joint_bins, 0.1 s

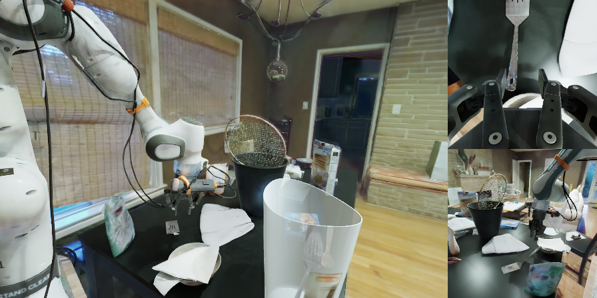R joints 1 -5 -4 -152 22 146 -85, 423 8 153, 2 22 -98, 90 -42 -7, 45. Camera 9 -604 547, 70 68 -21, 70 -71 2

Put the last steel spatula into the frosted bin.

129 130 128 125 136 134 122 128
